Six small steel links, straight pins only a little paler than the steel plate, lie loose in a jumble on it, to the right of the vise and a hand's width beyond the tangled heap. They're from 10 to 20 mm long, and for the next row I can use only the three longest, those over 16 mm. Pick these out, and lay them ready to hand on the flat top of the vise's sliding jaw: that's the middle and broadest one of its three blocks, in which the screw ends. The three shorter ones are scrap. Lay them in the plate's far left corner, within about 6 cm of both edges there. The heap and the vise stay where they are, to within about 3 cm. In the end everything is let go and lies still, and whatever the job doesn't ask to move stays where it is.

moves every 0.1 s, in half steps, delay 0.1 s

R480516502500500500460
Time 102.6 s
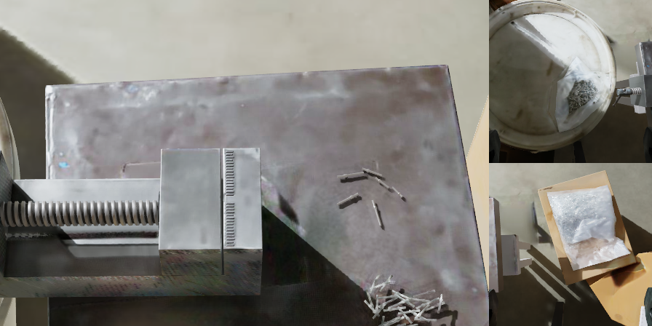C563 R588602320502588548600498501098 L412602321503588548600498497098

R458532505502498498460
R441546509500498500460
R436548507500500502460
R446542506500504502467
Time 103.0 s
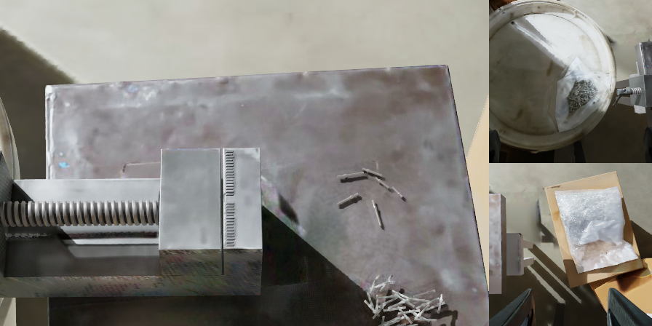C563 R581608322500588547600497506040 L412602321503588548600498497098

R454544508496506502486
R457546512496506500500
R457550514494504500500
R455556514492504501500
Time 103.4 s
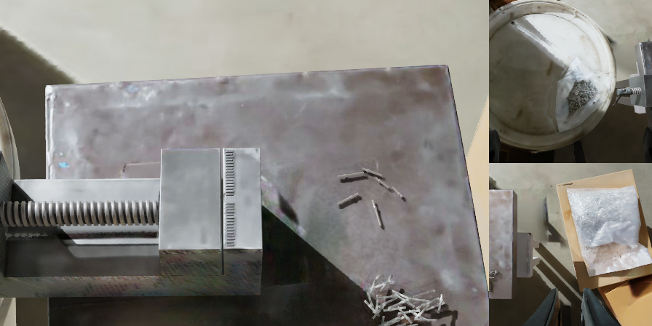C563 R572616324499589546600497509017 L412602321503588548600498497098

R449560514492504501500
R441562513494502500500
R443558511496502500500
R443558511496502498500
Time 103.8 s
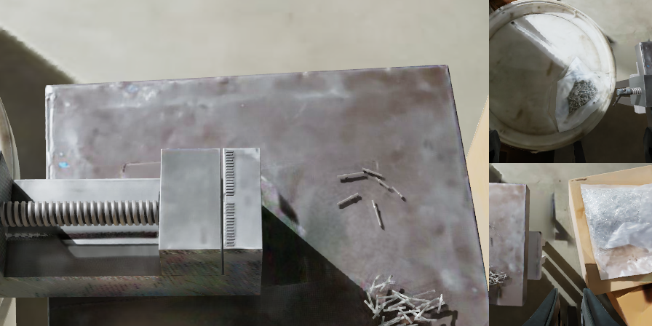C563 R562625327497590543599498512017 L412602321503588548600498497098

R441558511
R443558511496502498500
R443558511
R443558513496502500500
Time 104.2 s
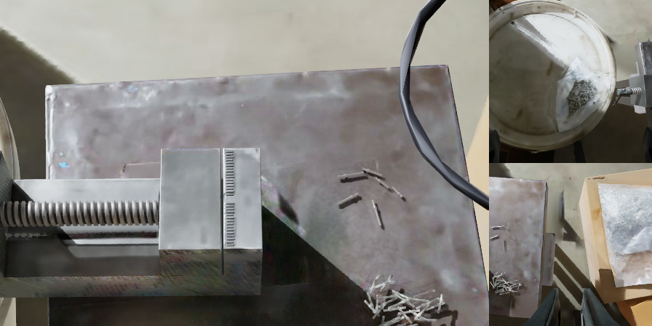C563 R552634330496591542599497515017 L412602321503588548600498497098

R445558510
R445562509496502498500
R443564509496500498500
R446562506
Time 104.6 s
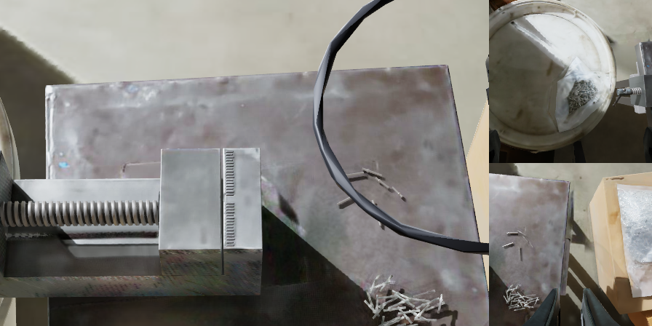C563 R540644333494591541598498519017 L412602321503588548600498497098

R450566506496500498500
R450568506
R454570504496500498500
R464570501
